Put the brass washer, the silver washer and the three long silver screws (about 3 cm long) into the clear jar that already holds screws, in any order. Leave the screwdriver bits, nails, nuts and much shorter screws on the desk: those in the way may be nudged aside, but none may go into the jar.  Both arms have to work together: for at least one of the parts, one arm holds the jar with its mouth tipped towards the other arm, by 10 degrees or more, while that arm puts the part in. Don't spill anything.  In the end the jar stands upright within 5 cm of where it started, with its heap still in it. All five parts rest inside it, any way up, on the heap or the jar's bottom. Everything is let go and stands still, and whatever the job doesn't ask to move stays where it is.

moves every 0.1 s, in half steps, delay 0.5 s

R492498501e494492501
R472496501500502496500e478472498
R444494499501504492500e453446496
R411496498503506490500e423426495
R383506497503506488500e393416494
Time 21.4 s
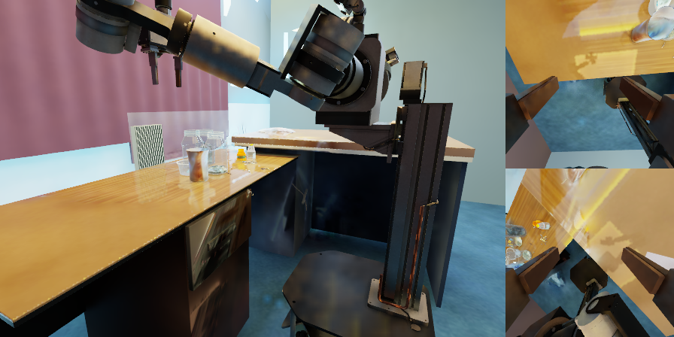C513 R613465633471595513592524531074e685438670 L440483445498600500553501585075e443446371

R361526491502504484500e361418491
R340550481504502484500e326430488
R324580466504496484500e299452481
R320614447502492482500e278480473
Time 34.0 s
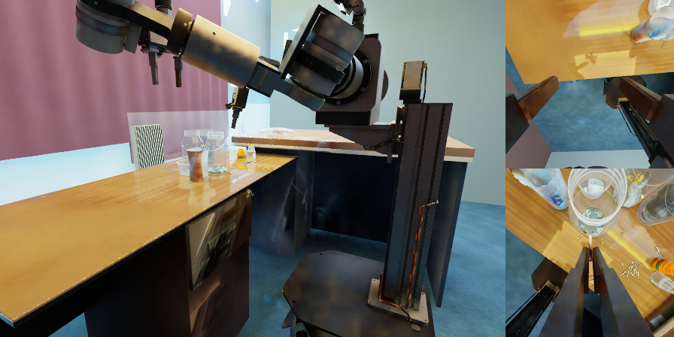C513 R479521548477597493479502598004e550447616 L440483445498600500553501585074e443446371

R476500496492536499497
R474500496492536499497
R473502494490536497497
R475502494490536497497e490518479
R477500494492536499497
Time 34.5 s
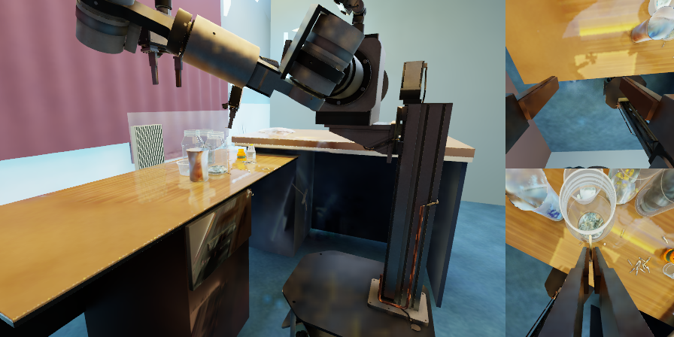C513 R474521547477597494502507600004e548448613 L440483445498600500553501585074e443446371

R475500492492536499497
R475500494494526499498
R475500494496516498497
R475504494498508498497
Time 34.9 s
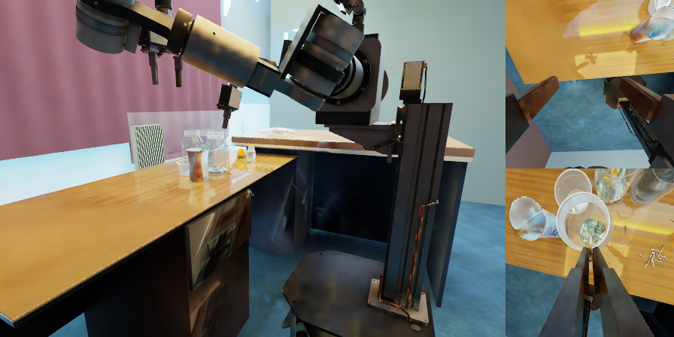C513 R469521546477597493530514595004e547449608 L440483445498600500553501585074e443446371

R475506494
R482514496
R490520497e493524495
R496524498e494526503
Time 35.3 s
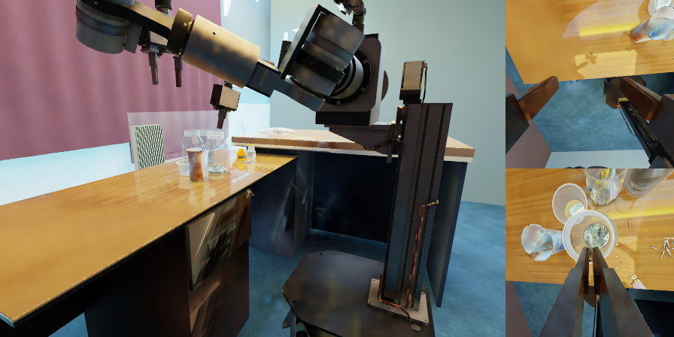C513 R463521545476597494550518585004e545451602 L440483445498600500553501585074e443446371

R500526498
R500526500
R500526500
R500526500
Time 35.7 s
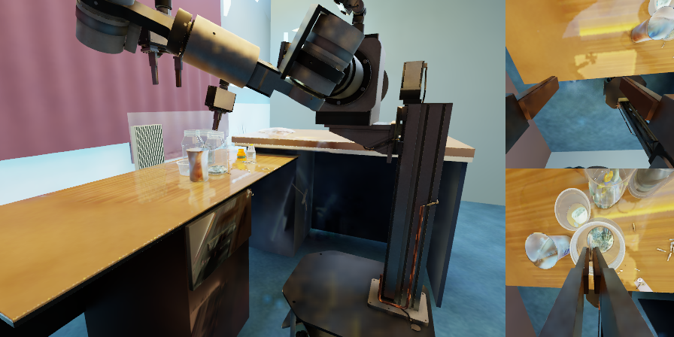C513 R459523544477597494552518583004e544454597 L440483445498600500553501585074e443446371

R500526500
R500526502
R500526502e497526508
R500516500500500500514e499520506
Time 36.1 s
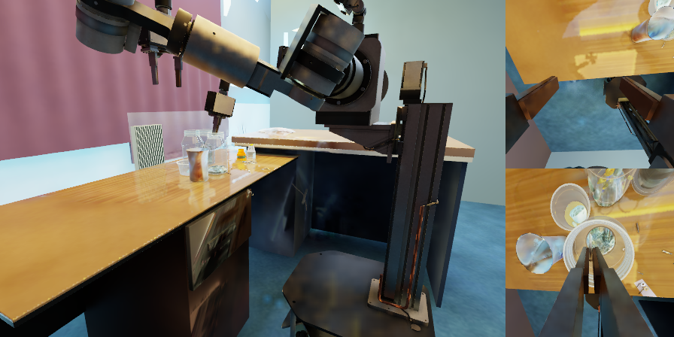C513 R458528544477597493552518584004e543458597 L440483445498600500553501585074e443446371

R502504498498500500507
hold
hold
hold
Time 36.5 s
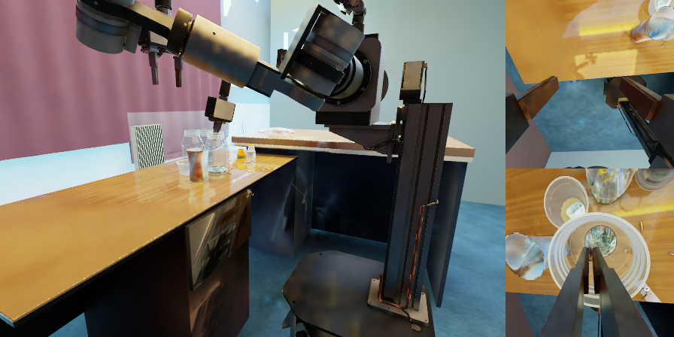C513 R458534544477597494552518584004e543461598 L440483445498600500553501585074e443446371

hold
hold
R500488500
R500478500
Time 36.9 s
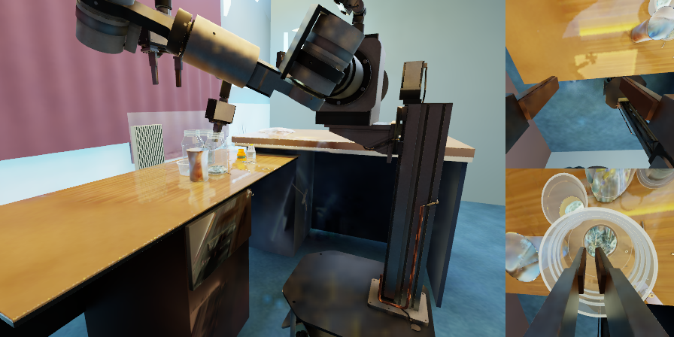C513 R459535544477597493552518584010e543464599 L440483445498600500553501585074e443446371

R498474500
R498472500
R500472500
R500474500
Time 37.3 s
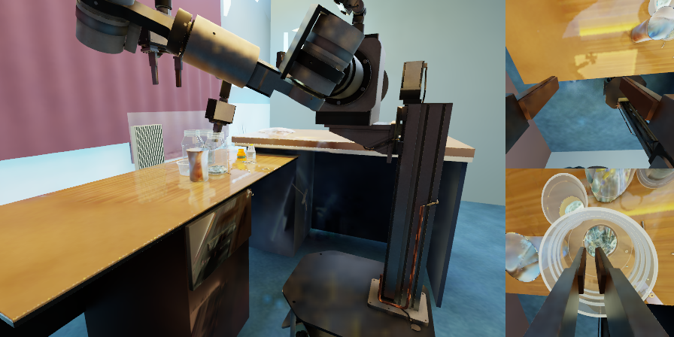C513 R459534544477597493552518583010e543463599 L440483445498600500553501585074e443446371

R500474500
R500472498
R502474500
R506474501e500498504
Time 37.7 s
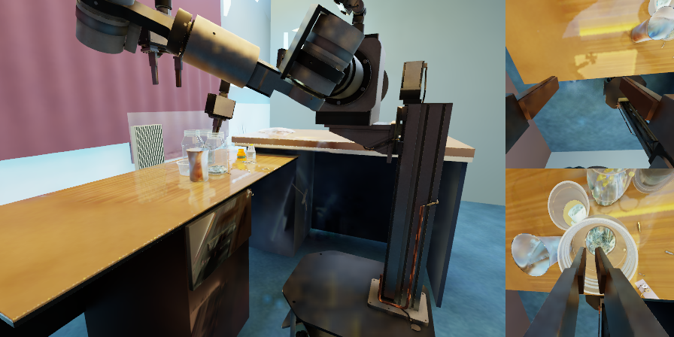C513 R458529544477597493552519583010e543460598 L440483445498600500553501585074e443446371

R510476503e501500512
R514480501
R518482502
R520484504
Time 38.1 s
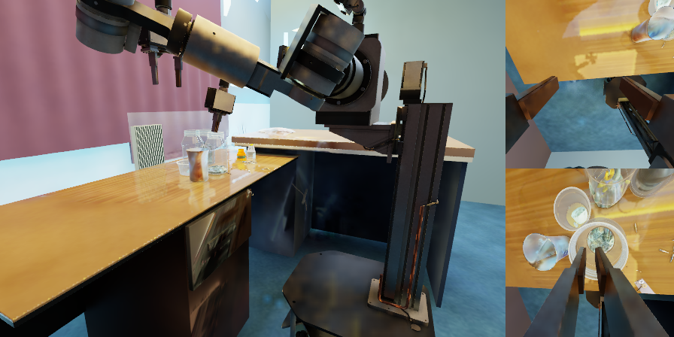C513 R459523544477597493552519583010e543457598 L440483445498600500553501585074e443446371

R520484504500502500500
R520484504
R520484504496518500500
R520484504492534499500
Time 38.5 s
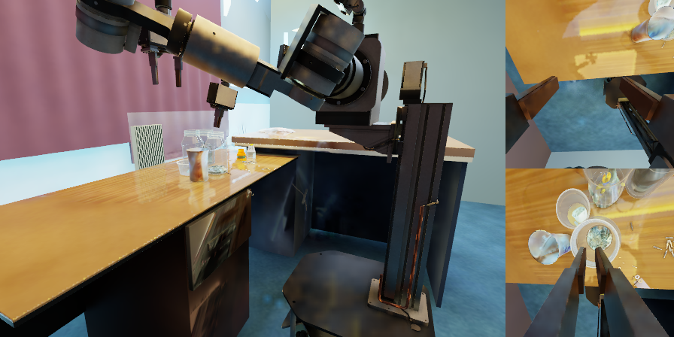C513 R461519544477597493552519583010e544456600 L440483445498600500553501585074e443446371

R520484504492536497500
R520484504492536497500
R510492503496518500500
hold
